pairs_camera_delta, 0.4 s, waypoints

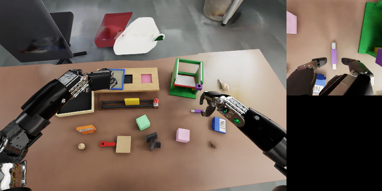R 265 55 663, -19 44 88, 8 -89 46, 32, tips 15 23 149, 1 75 146, -6 34 79, -21 38 75, -39 42 75. L -157 -74 633, 18 -36 91, 98 18 -12, 57, tips -45 4 141, -34 82 137, -20 31 71, -5 35 68, 12 40 69. Camera 667, 0 -46 -89

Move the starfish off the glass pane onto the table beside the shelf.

R: position x=+0 y=+0 z=+0 grip=+6 thumb thumb_x=+0 thumb_y=+0 thumb_z=+0 index index_x=+0 index_y=+0 index_z=+0 middle middle_x=+0 middle_y=+0 middle_z=+0 | L: position x=+141 y=+62 z=-40 rotation rx=-1.9 ry=+0.9 rz=+2.2 grip=-44 thumb thumb_x=+0 thumb_y=+0 thumb_z=+0
